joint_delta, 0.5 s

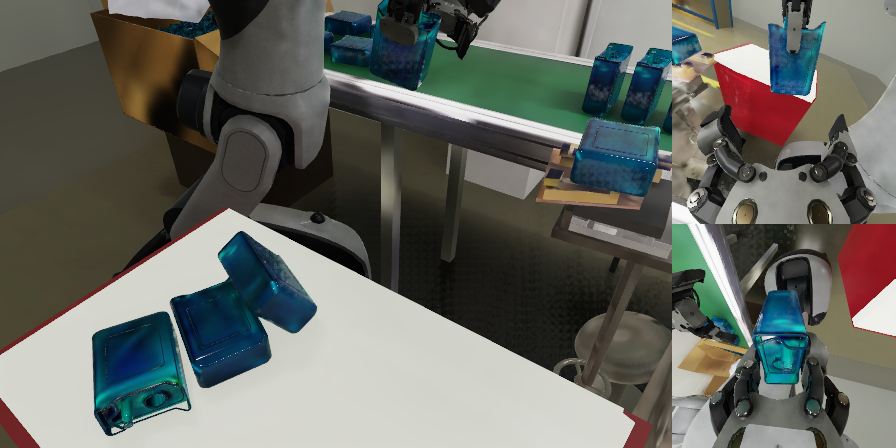R joints -105 62 116 -122 97 36 46, 265 -134 251, -20 26 -94, -22 -95 -21, 53. L joints 168 44 -133 -110 22 -29 37, 278 -2 204, -10 -99 -8, -96 7 28, 121. Camera 437 -924 501, -29 74 -61, 94 33 -5

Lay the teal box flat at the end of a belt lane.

R459529527522522494481460 L479581555525496534592500
